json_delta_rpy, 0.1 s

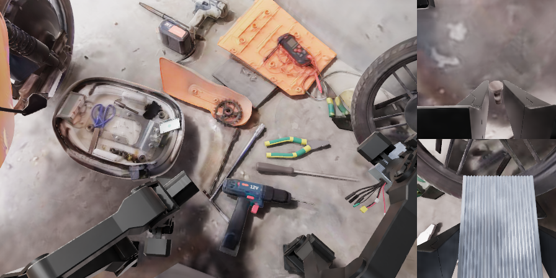R 215 -436 183, 37 -40 -84, -74 -67 0, 60. L 94 120 62, 0 0 -100, 100 -4 0, 11. Camera 32 1 853, 34 1 -94, 2 -100 -1

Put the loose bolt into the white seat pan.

{"right": {"grip": 0.22}, "left": {"position": {"x": -0.7, "y": 0.9, "z": 3.7}, "rotation": {"roll": 0.2, "pitch": 0.2, "yaw": 0.0}, "grip": 0.00}}
